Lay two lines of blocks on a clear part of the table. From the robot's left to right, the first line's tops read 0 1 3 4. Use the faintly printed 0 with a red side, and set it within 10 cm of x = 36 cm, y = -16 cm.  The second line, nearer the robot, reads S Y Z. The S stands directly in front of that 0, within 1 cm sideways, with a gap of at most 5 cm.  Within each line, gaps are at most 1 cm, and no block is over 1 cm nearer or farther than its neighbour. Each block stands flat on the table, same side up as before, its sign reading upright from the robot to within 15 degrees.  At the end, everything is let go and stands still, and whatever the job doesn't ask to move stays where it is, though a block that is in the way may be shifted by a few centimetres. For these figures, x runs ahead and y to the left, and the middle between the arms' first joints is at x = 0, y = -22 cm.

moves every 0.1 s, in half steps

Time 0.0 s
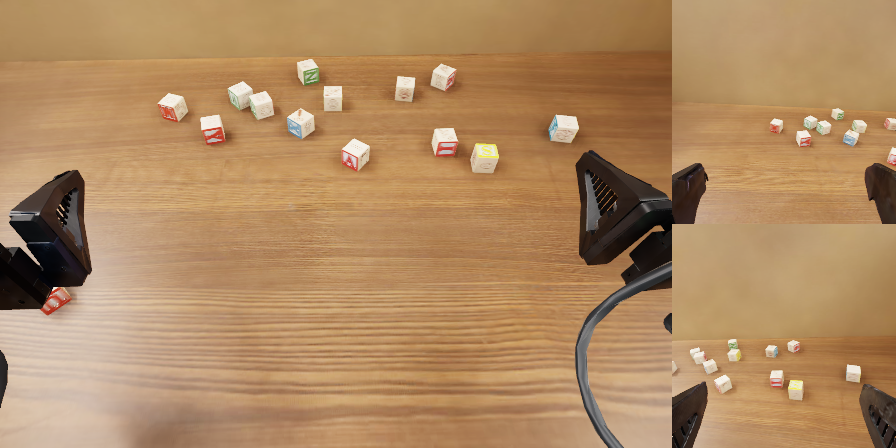C552 R561559314485499599598509516091 L438561311501504600600494500091

L501486512500502502471
L499472524499502506471
L497480564491504509486
L498478594484508514500
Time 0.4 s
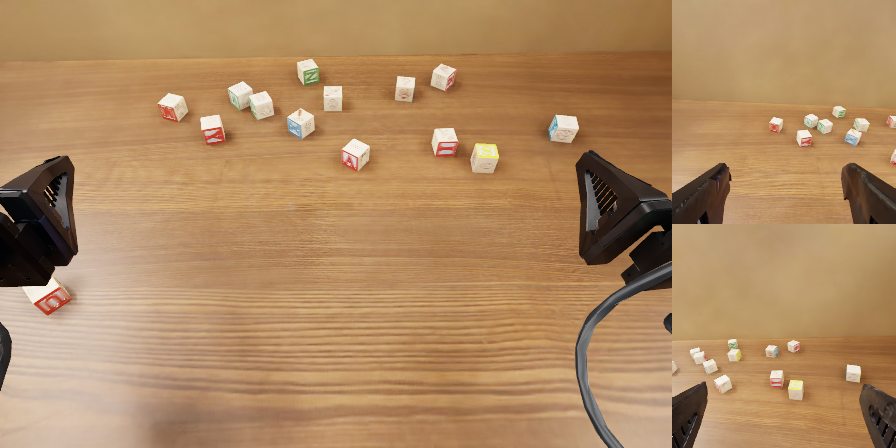C552 R561559314485499599598509516091 L437561318502509600600494498063

L498498631472510515500
L496506650468512519500
L496516654464514518500
L496524650462514518500
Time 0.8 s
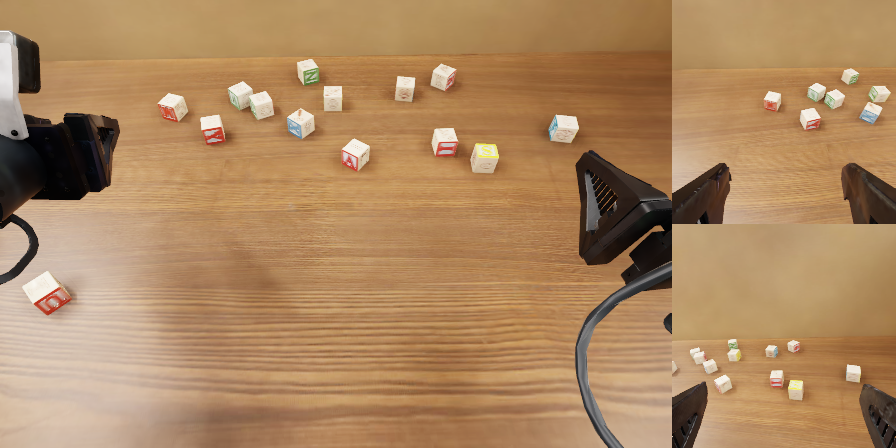C552 R561559314485499599598509516091 L436571341508538592600497493063

L498520649464516518500
L498516653468518519500
L498508655472518519500
L498506657474520517500
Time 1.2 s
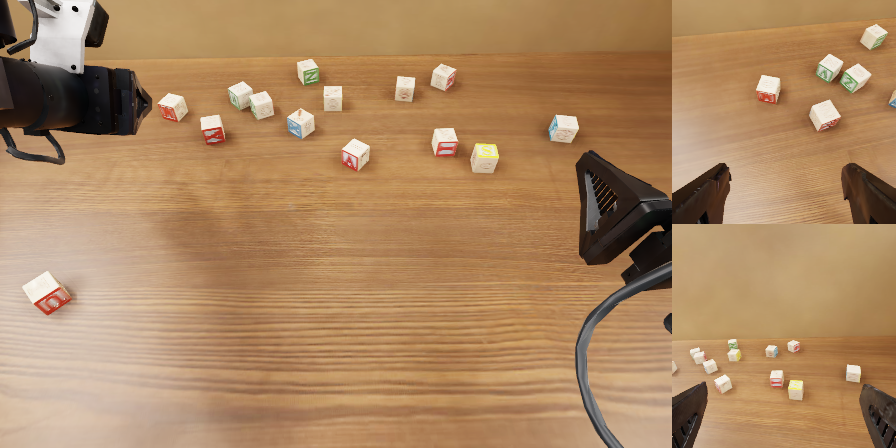C552 R561559314485499599598509515091 L436580365513563577599498485063

L500508657474520515500
L497510659474520515500
L501512645476520514500
L500512633481518512500
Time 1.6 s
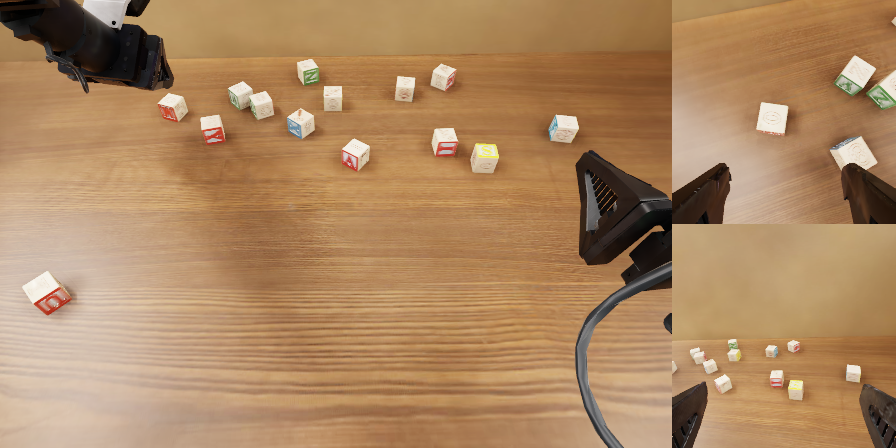C552 R561559314485499599598509515091 L435587387516580558597497477063

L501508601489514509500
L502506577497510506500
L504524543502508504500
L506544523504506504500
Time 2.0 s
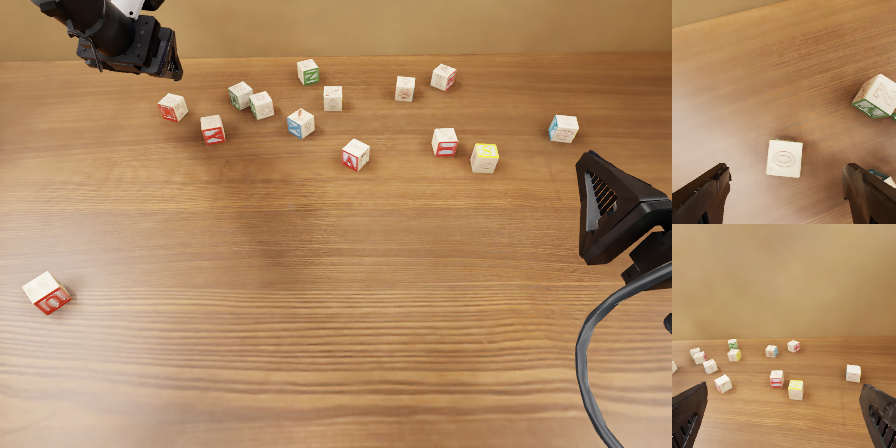C552 R561559314485499599598509515091 L434592397517584552596497474063

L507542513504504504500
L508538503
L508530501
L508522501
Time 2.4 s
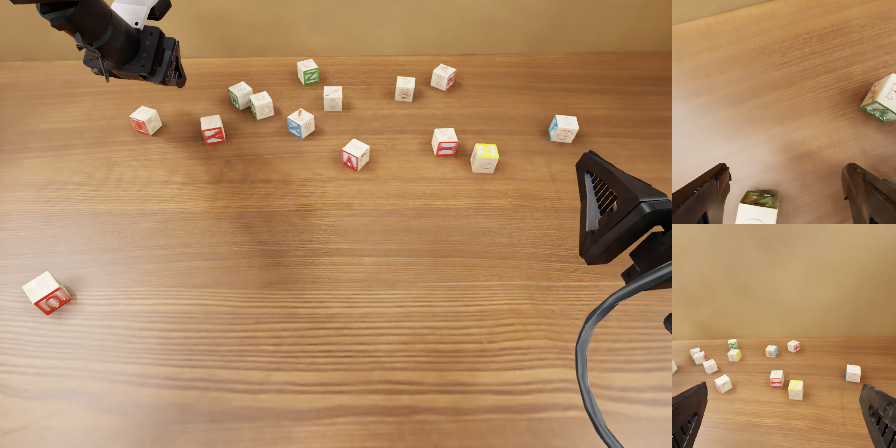C552 R561559314485499599598509515091 L434595398516583553596498474063

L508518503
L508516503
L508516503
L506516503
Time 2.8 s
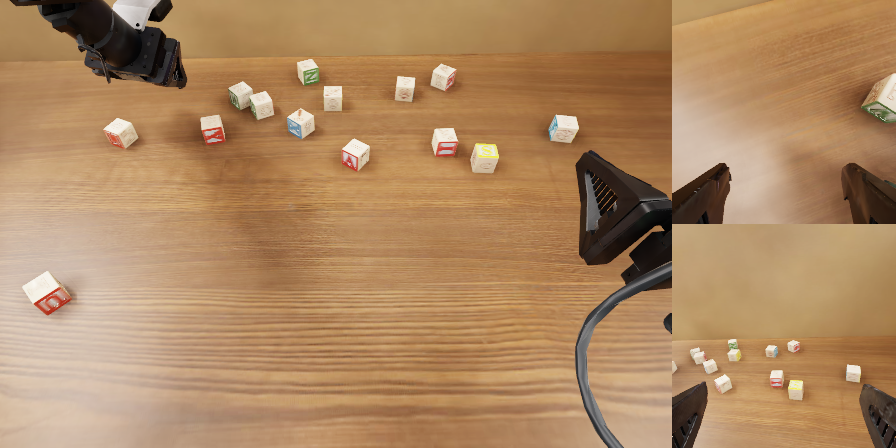C552 R561559314485499599598509515091 L435596398516583553596499473063

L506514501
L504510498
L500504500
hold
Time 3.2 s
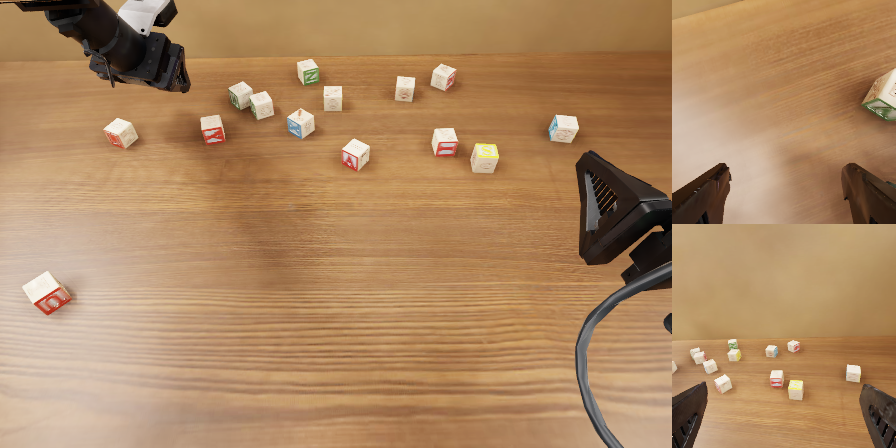C552 R561559314485499599598509515091 L435597398516584553596499472063

hold
hold
L470448499506502503500
L440398496511504507500
L424412462501512510500
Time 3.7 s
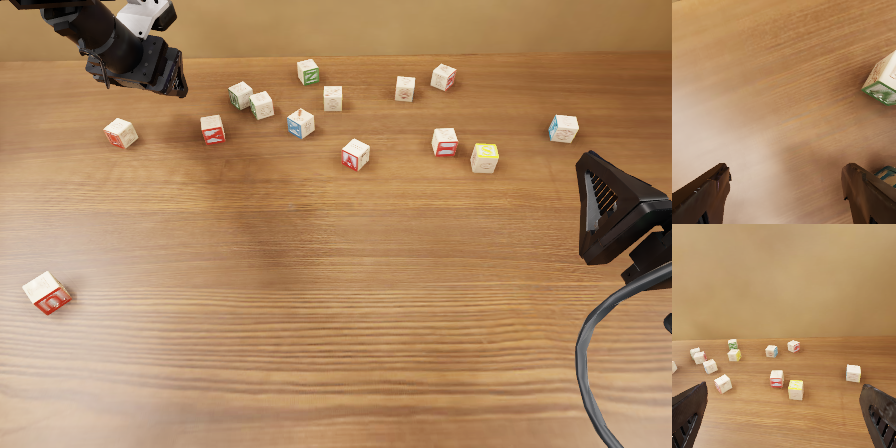C552 R561559314485499599598509515091 L433597395516586548595499470063

L408422440497518512500
L410426422493520509500
L418422417493522505500
L439414445502516504500
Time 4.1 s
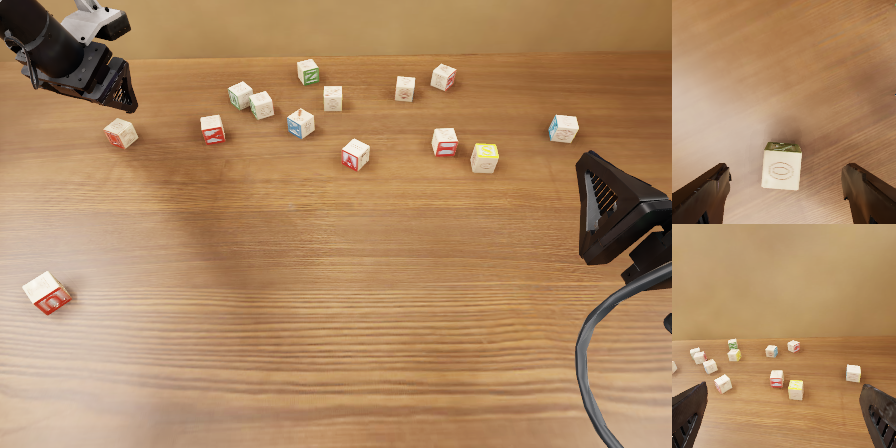C552 R561559314485499599598509515091 L419595382515592536593499463063

L452406477512510503500
L474464499510504499500
L487518511506502497500
L510522515507504495500
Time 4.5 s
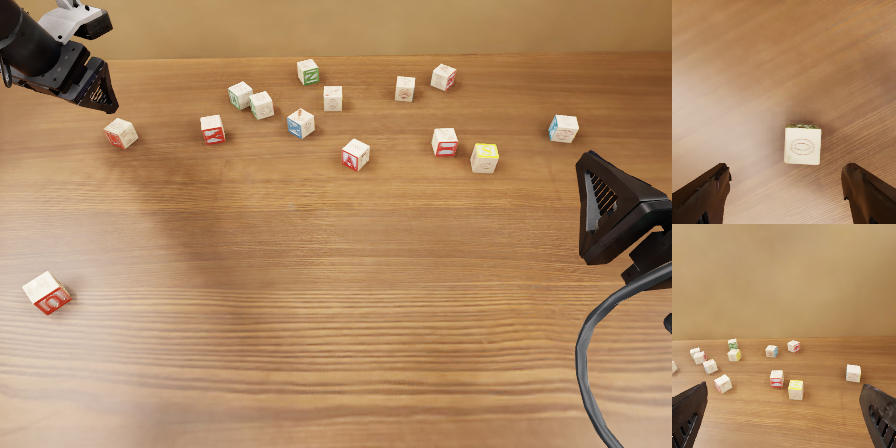C552 R561559314485499599598509515091 L415594381515592537592501460063

L532528503499508494500
L530518499497506494500
L522502502501504494500
L516496502503502494500
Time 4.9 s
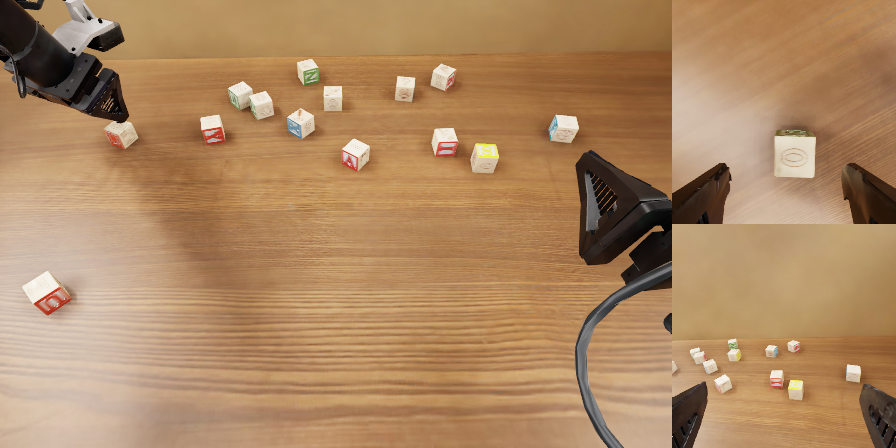C552 R561559314485499599598509515091 L417598381516592535591500459063

L510496501
L508494499
L508490501
L506490501
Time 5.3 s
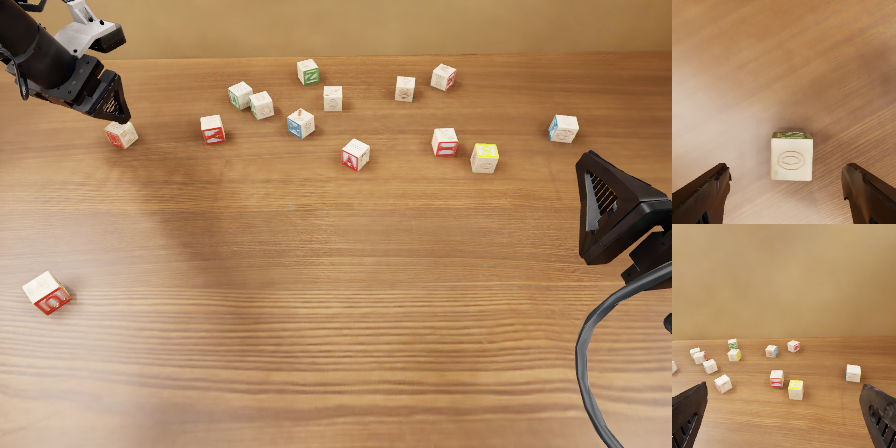C552 R561559314485499599598509515091 L417598381517592535591499458063

L504492500
L502492500
L500492500
L500492500
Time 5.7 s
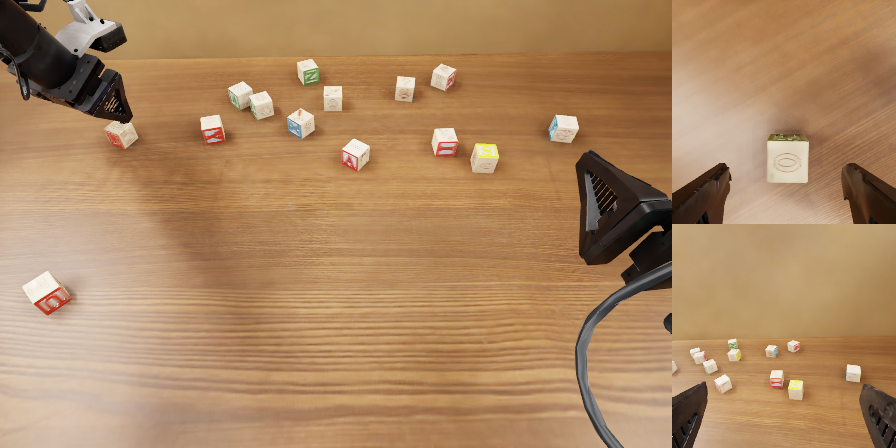C552 R561559314485499599598509515091 L418598381519592535591498458063

L498494500
L498494500
L498494500
L498492500
L498492500
L498492502
L498492502
L498492502
L498492502
L498492502
L500494502
L500494502
L498494502
L498494502
L503518506
L507542511
L507556507
L508566497494500499500
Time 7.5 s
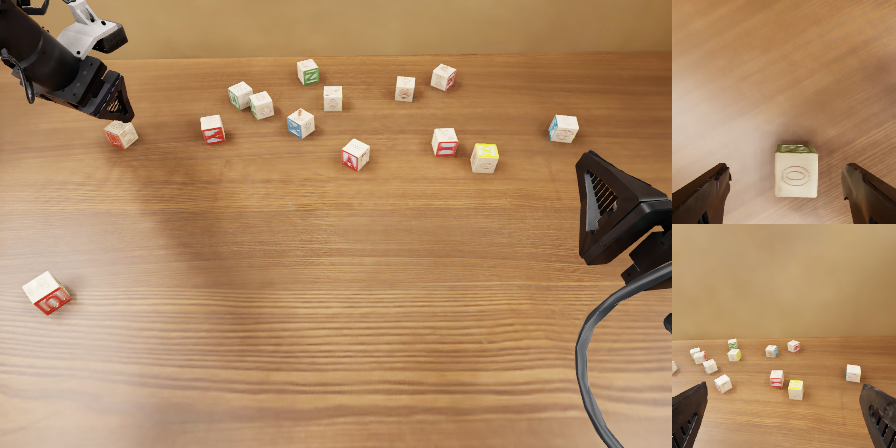C552 R561559314485499599598509515091 L418600383518590539591500459063

L509558493492502499500
L509552491492502499500
L509550491490502499500
L509548491490502499500
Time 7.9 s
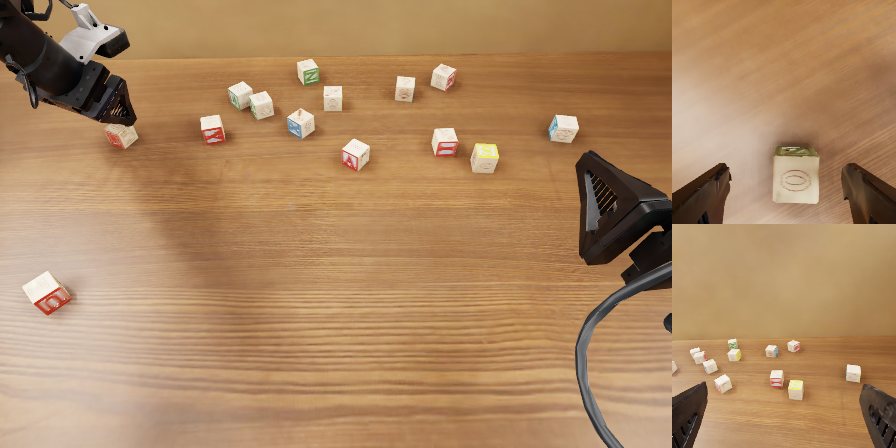C552 R561559314485499599598509515091 L418601383518590540591500459063

L509544493490502499500
L509544493490502499500
L507544493492502499500
L505536492494500499500
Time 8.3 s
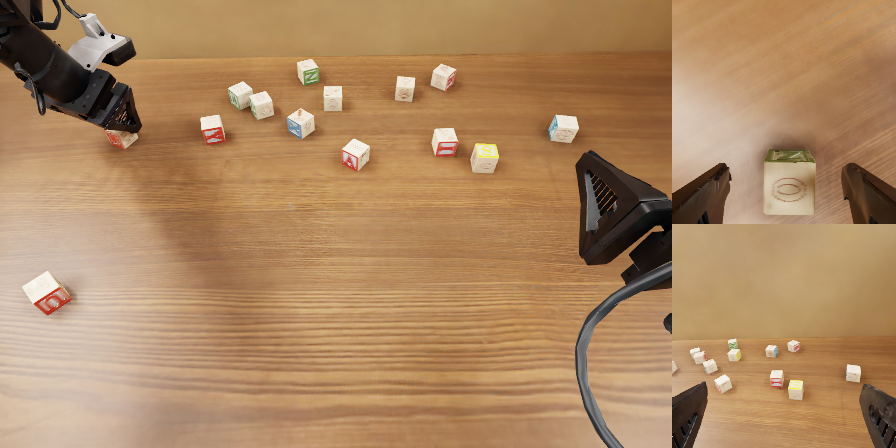C552 R561559314485499599598509515091 L419605382519591537591499458063

L500520496
L498508498
hold
hold
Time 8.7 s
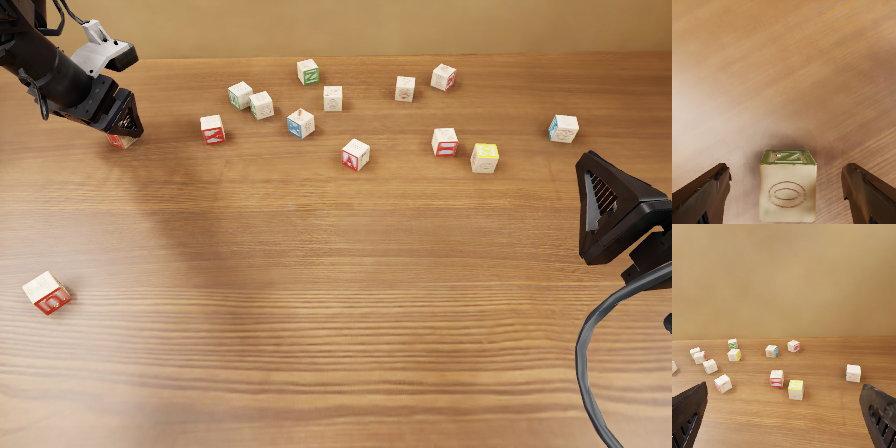C552 R561559314485499599598509515091 L419606382518591536591498458063

hold
hold
L500500500498500500460
L500500500500500500460
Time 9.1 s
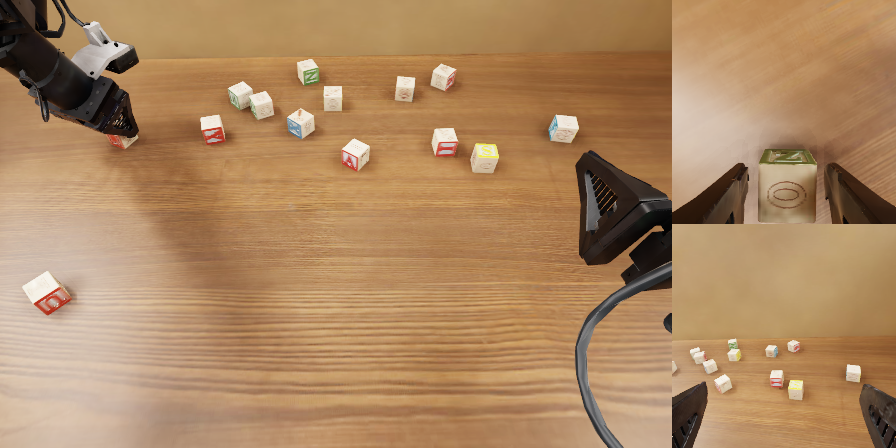C552 R561559314485499599598509515091 L419607382518591536591498458036

L500500502500500500476
L500498500500500500489
L500494502500500500489
L500488502500500500489
L499448512508502501490
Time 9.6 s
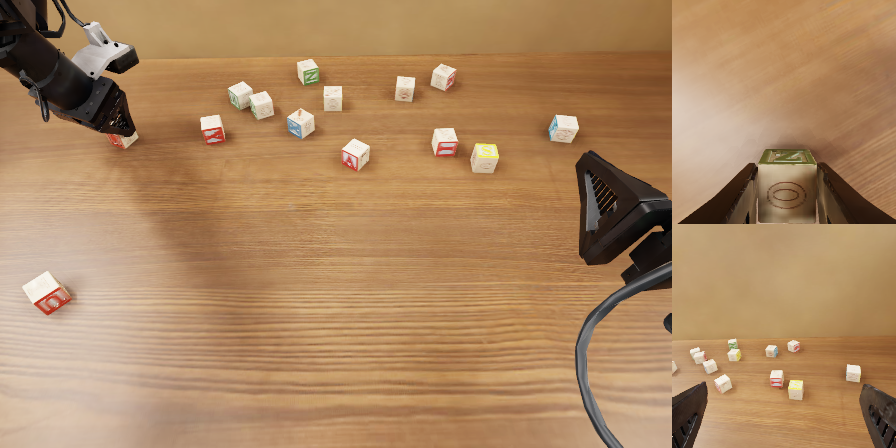C552 R561559314485499599598509515091 L419607382518592536591498458030

L496408522514504503490
L511374511517514506490
L528346501521524508490
L567364455514542505490
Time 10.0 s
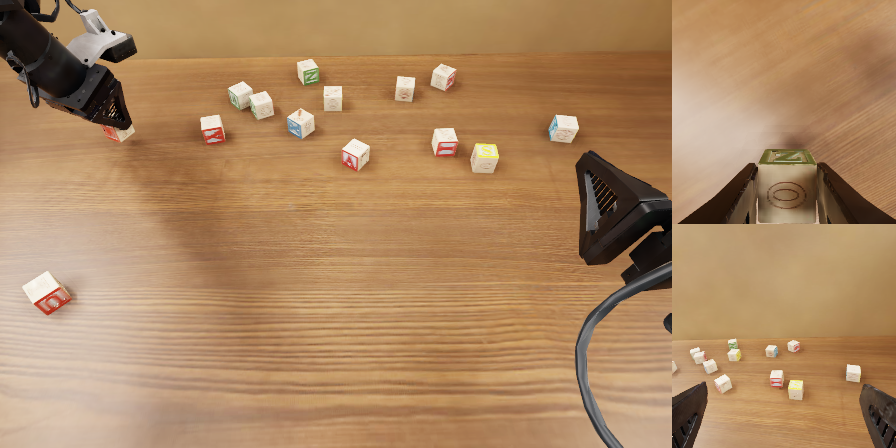C552 R561559314485499599598509515091 L422599379520593532588497453030

L596382428512558505490
L617412416514570503490
L627442421518576504490
L629464419518580502490
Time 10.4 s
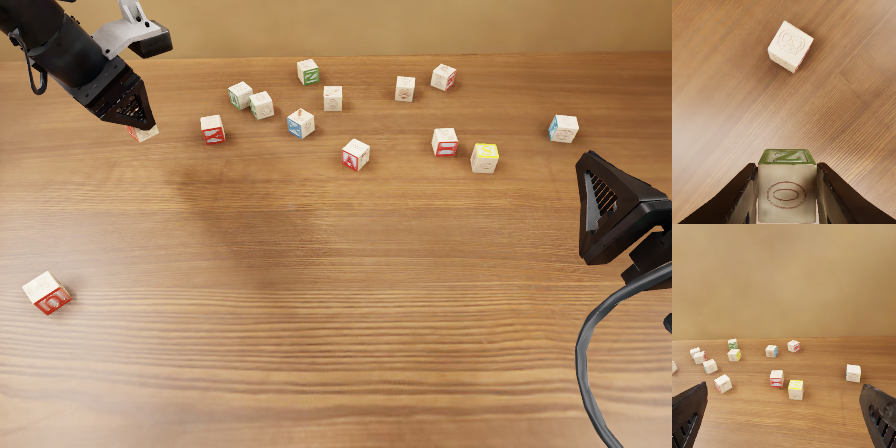C552 R561559314485499599598509515091 L440591365527593524568499427030

L630468415518582500490
L630472411517584496490
L630474411517584494490
L619482418517578492490
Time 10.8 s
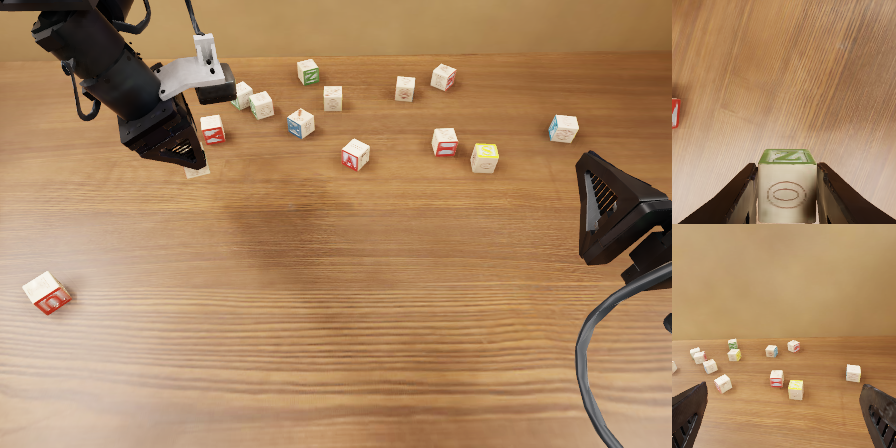C552 R561559314485499599598509515091 L461593349536593511533498406030

L608488425515570490490
L578486448515550490490
L556484468513536491490
L530510483505518492490
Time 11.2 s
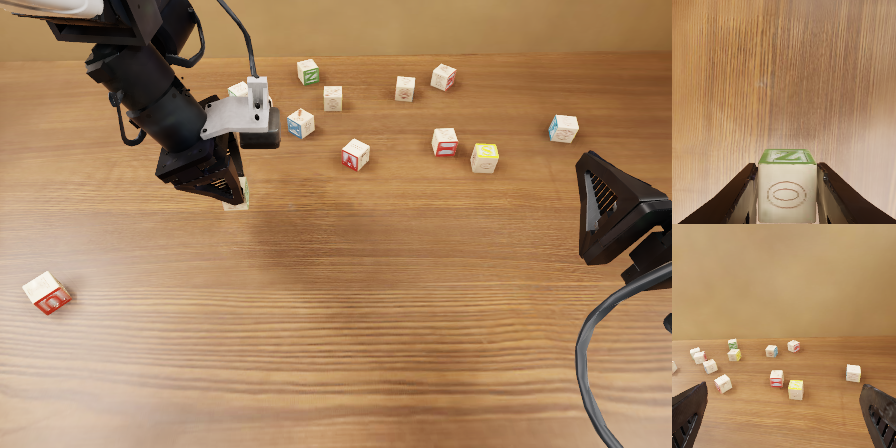C552 R561559314485499599598509515091 L472597340539592502508499400030

L515540490499510494490
L509546491497504494490
L507546489494504495490
L507526491497504494490
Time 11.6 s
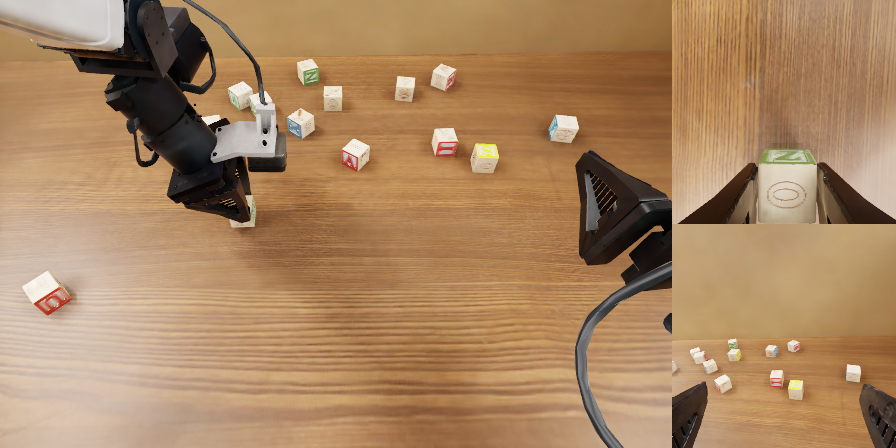C552 R561559314485499599598509515091 L473605339539592500507497400030

L508512497501504494490
L508504497503504494490
L507500495501504494490
L507496495501504494490
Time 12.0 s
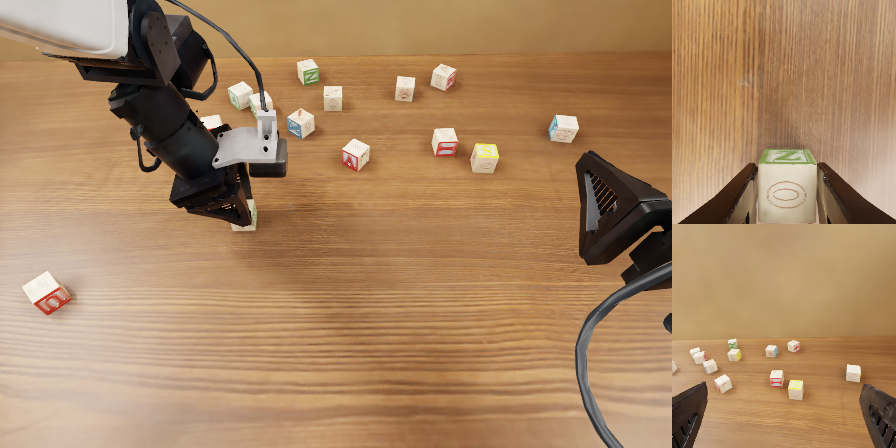C552 R561559314485499599598509515091 L473606339539592500506497400030

L508496497501504494490
L508496497501504494490
L506496497501502494490
L506496497501502494490
L504496498
L504494500
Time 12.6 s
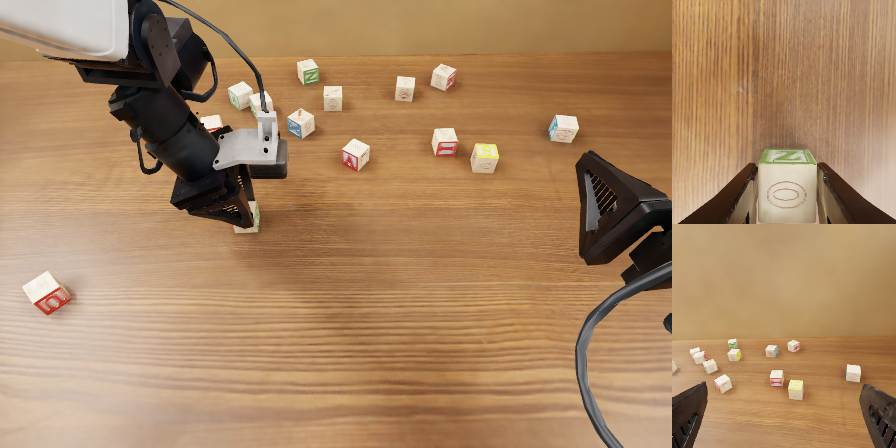C552 R561559314485499599598509515091 L474606338541591499505497400030

L502496502
L500496502
hold
hold
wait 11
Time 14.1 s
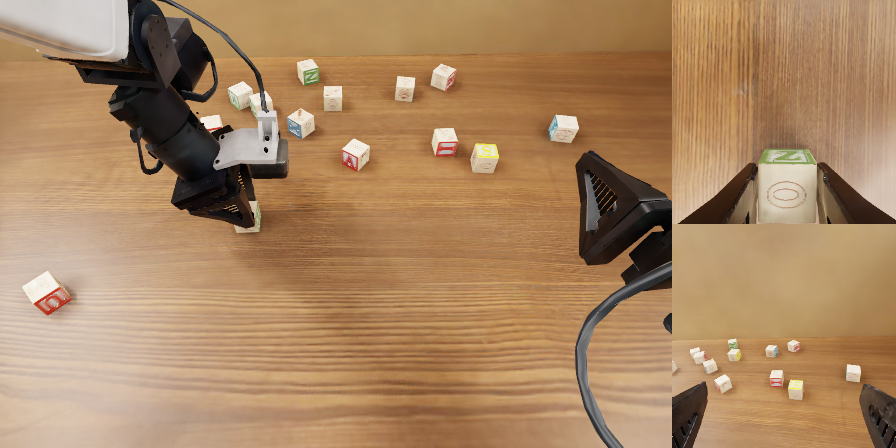C552 R561559314485499599598509515091 L474606338542591499505497400030

L500498500500500500533
L500500500500500500533
L500494502502500500520
L500490504
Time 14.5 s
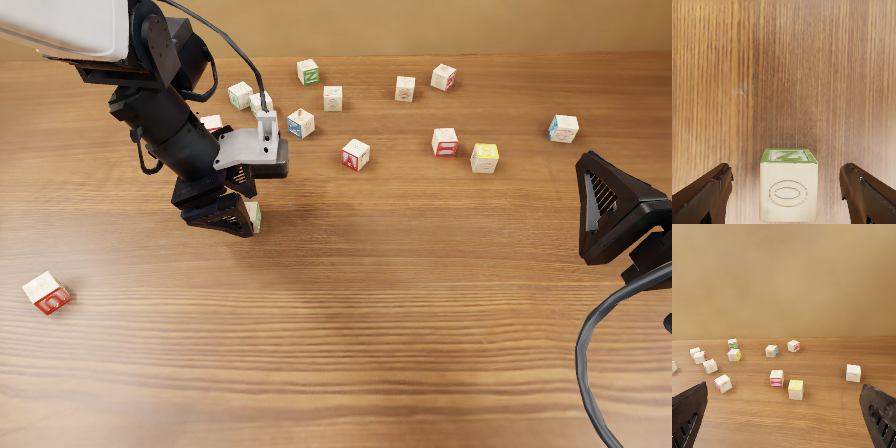C552 R561559314485499599598509515091 L474606338542591499505497400061

L501446514508500499500
L503404526516498498500
L501378532516492502500
L496374536513486507500
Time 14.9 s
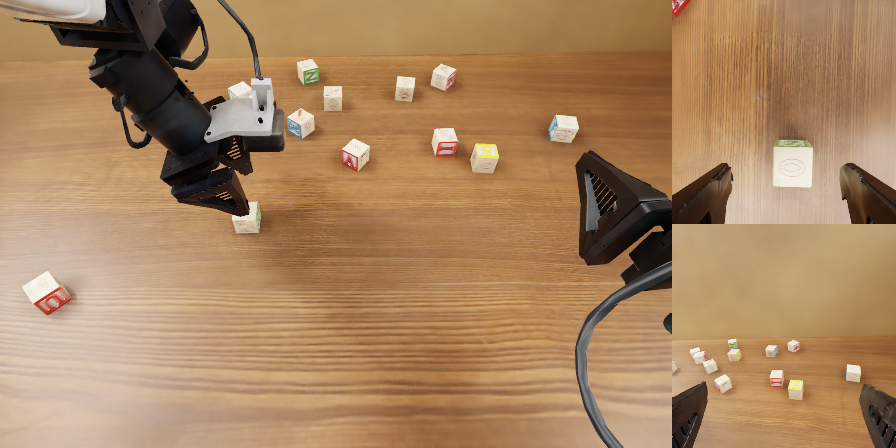C552 R561559314485499599598509515091 L474594340542591503506501400061

L506430541498468518500
L517482550485450527500
L554506580487426525500
L579518609492406521500
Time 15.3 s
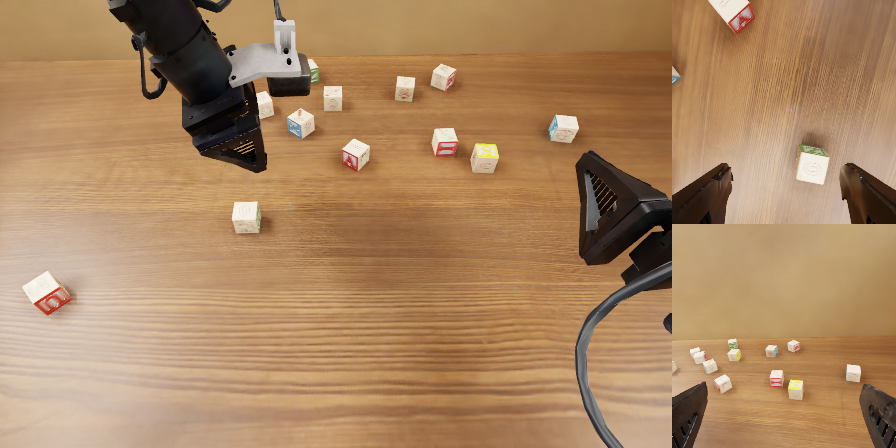C552 R561559314485499599598509515091 L481586348532594510527501404061

L593520606494394517500
L594518598495386514500
L587518588499394506500
L580522583504406500500
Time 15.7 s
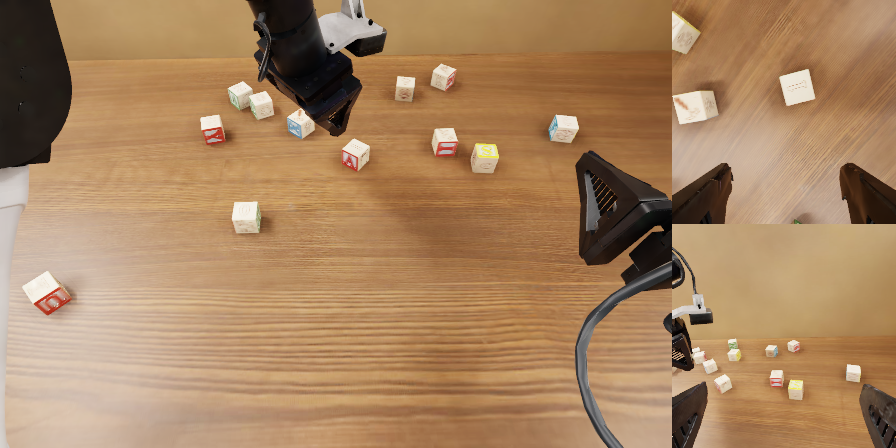C552 R561559314485499599598509515091 L500586363521595523566503425061

L554526562504432500500
L536526544504454500500
L513552526500474504500
L502574516497486506500
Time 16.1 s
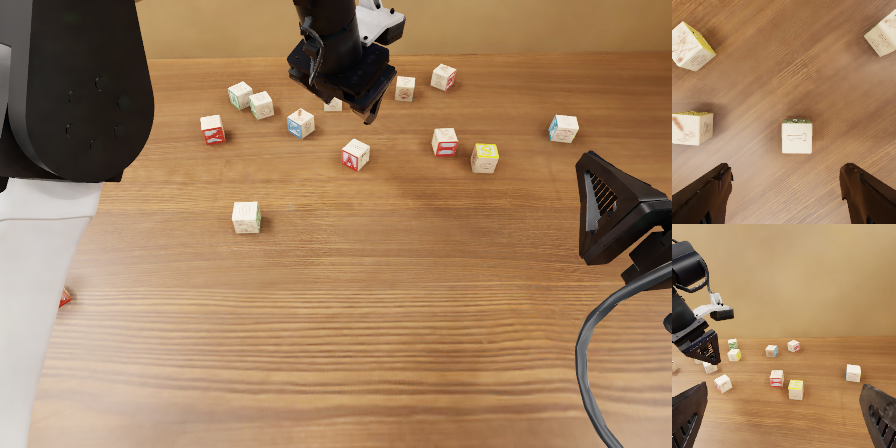C552 R561559314485499599598509515091 L507588369519594529580503440061

L509574507494494501500
L511572491488498501500
L509560489488500501500
L509548491490500501500
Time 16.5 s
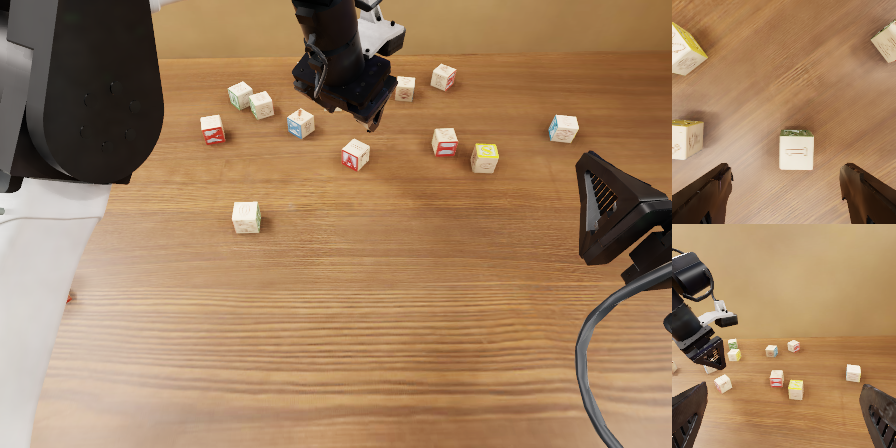C552 R561559314485499599598509515091 L508592370520594529580501441061

L505544492492498503500
L505542494492498503500
L503544494492498503500
L503542494492498503500
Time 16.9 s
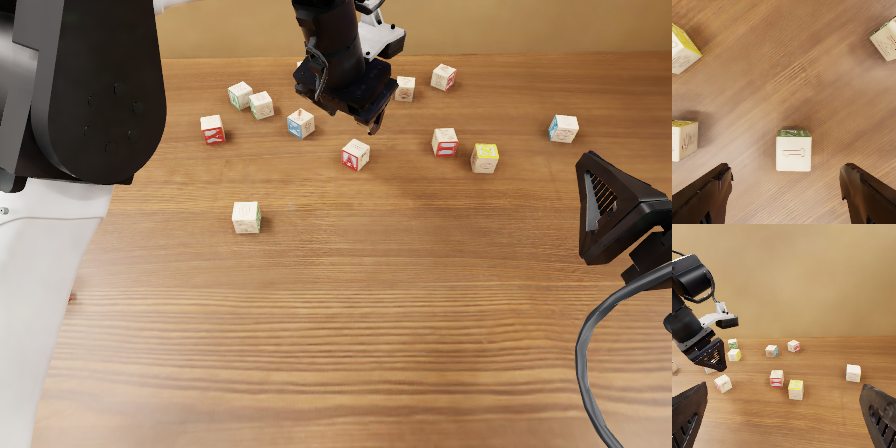C552 R561559314485499599598509515091 L508594369520594527580500441061

L502534496494498503500
L502518498
hold
L500496502
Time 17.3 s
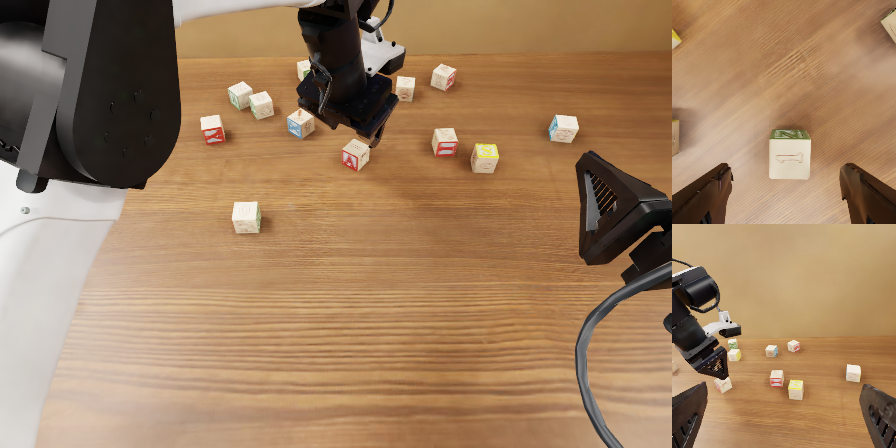C552 R561559314485499599598509515091 L508598368519595524581499441061

L500494504
L500494504
L500496504
L500496504
L500496504
L500494504
L500496502
L500496502
L500496502
L502496502
L500496502
L502496502
L500496502
L500496502
L500496502
L506520503502502500500
L512546505
L508560497
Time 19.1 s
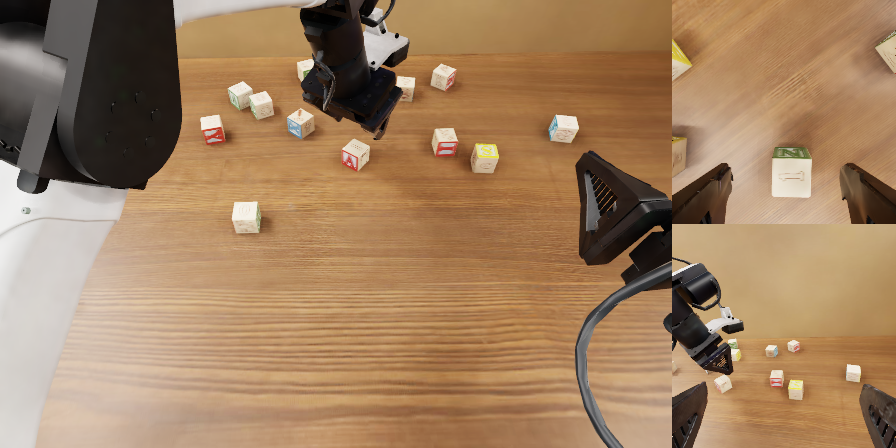C552 R561559314485499599598509515091 L511598372522593530581500441061

L498578482489502507500
L490572477487502509500
L490554479489502507500
L490538481491502505500
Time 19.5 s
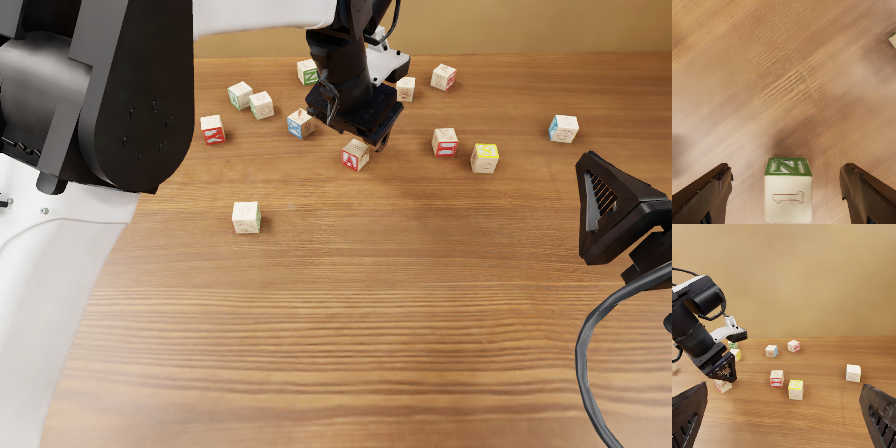C552 R561559314485499599598509515091 L511603372521593528580500441061

L490534481491502505500
L490534481491502505500
L490532481491502505500
L494526485494502503500
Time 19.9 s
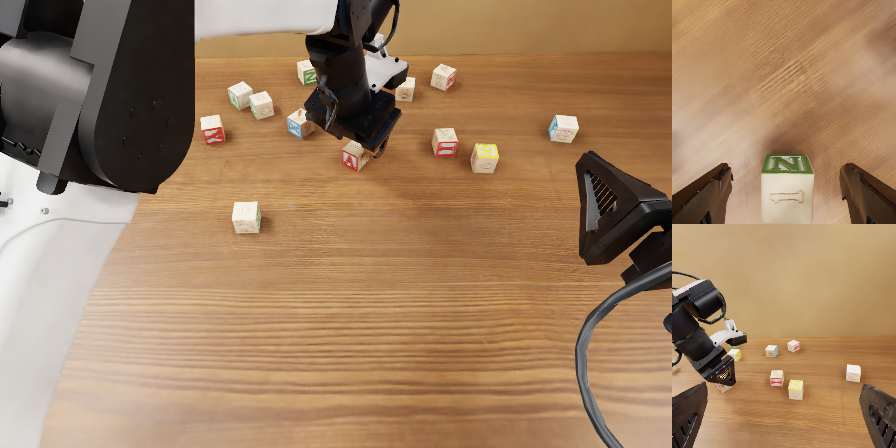C552 R561559314485499599598509515091 L510605370520594526580499441061

L495518489
L496512496
L498506498
hold
